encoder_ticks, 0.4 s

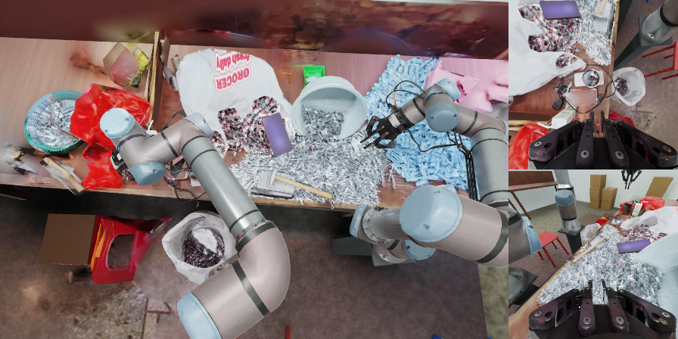R joints 62 -94 120 -83 -64 34, 362 -160 163, -23 60 -76, 93 36 0, 20. L joints 119 -93 106 -102 -90 -56, 337 587 237, 0 0 -100, -100 8 0, 14. Camera 10 283 1208, 27 -2 -96, -9 -100 0
2755,980,3408,1105,1316,2438,20,3400,989,3252,887,1022,1414,14

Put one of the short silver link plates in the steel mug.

2755,980,3408,1105,1316,2438,20,3350,990,3267,875,1019,1416,15
